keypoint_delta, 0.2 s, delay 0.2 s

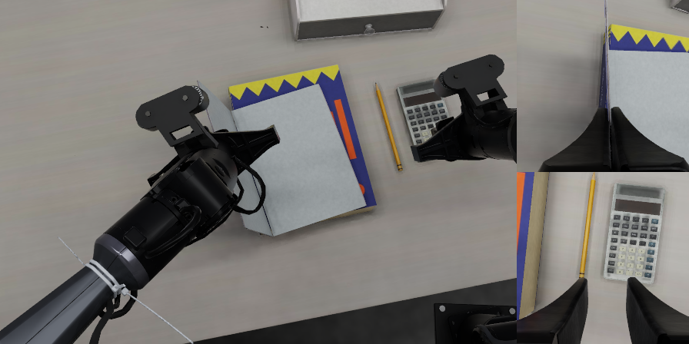R 264 747 252, -13 93 34, 95 1 33, 27. L -49 710 220, 7 86 50, 92 -25 31, 3. Camera 892, 0 97 25, 100 0 0

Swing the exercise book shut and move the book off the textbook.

R501492500496497509505497511 L504491502508495505517495508
